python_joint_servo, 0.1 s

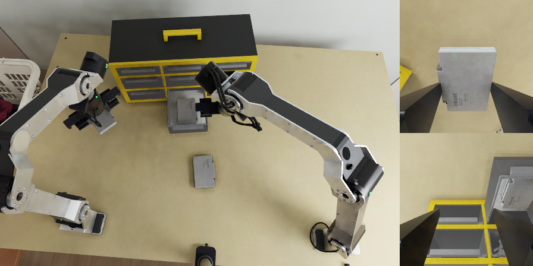R joints 52 115 104 -60 16 41, 325 -22 124, 40 5 -92, -13 99 0, 71. L joints -5 89 62 -55 -12 -52, 296 348 81, 17 19 -97, -72 70 1, 59. Camera -45 22 794, 40 3 -92, 7 -100 0
right.servo_j([0.912, 2.004, 1.808, -1.045, 0.272, 0.717])
right.gripper.move(0.071)
left.servo_j([-0.084, 1.545, 1.084, -0.960, -0.205, -0.914])
left.gripper.move(0.059)

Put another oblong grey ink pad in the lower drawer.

right.servo_j([0.865, 1.860, 1.633, -0.988, 0.254, 0.670])
right.gripper.move(0.072)
left.servo_j([-0.181, 1.490, 1.083, -1.006, -0.210, -0.931])
left.gripper.move(0.053)
